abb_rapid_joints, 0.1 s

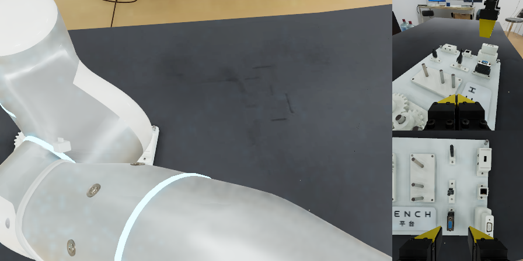R joints 73 -72 -27 93 4 34 64, 472 159 134, 1 0 -100, -19 -98 0, 33. L joints 66 -14 -40 133 6 61 102, 501 307 83, 18 -73 -66, -97 -24 1, 0. Camera 158 -1 762, 53 -5 -85, -8 -100 0
T_ROB_R: MoveAbsJ [73.5,-72.5,-27.3,92.9,3.5,33.5,64.2], vmax, fine, tool0;
T_ROB_R: g_MoveTo 33.0;
T_ROB_L: MoveAbsJ [66.0,-13.7,-39.8,133.3,6.2,61.1,101.6], vmax, fine, tool0;
T_ROB_L: g_MoveTo 0.0;

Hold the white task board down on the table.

T_ROB_R: MoveAbsJ [73.1,-73.2,-26.8,91.7,3.8,32.8,64.9], vmax, fine, tool0;
T_ROB_R: g_MoveTo 31.9;
T_ROB_L: MoveAbsJ [66.2,-13.8,-39.7,132.7,6.3,60.0,102.3], vmax, fine, tool0;
